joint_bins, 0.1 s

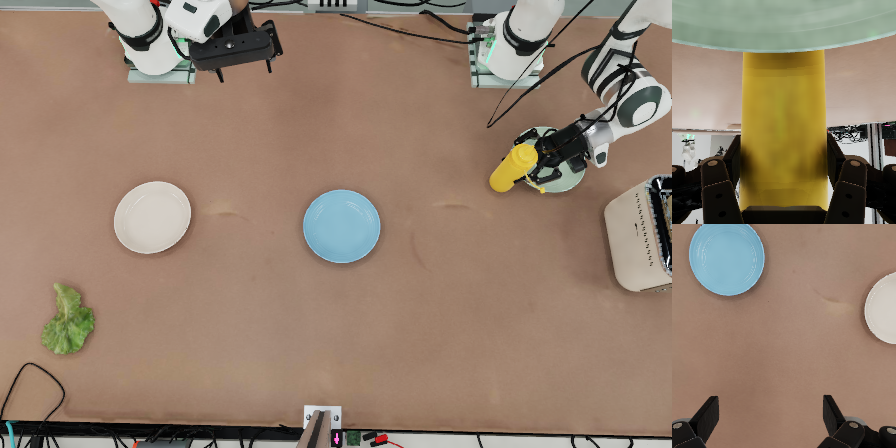R joints 21 -11 25 -114 4 104 30, 345 -152 396, 0 0 -100, 24 -97 0, 88. L joints 14 16 10 -153 -83 113 -13, 387 463 84, 32 -84 -44, 93 36 -2, 62. Camera 861 29 1058, -32 -1 -95, -2 100 0

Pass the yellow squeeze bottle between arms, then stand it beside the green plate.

128 128 128 128 128 128 128 255 128 128 128 128 128 128 128 61
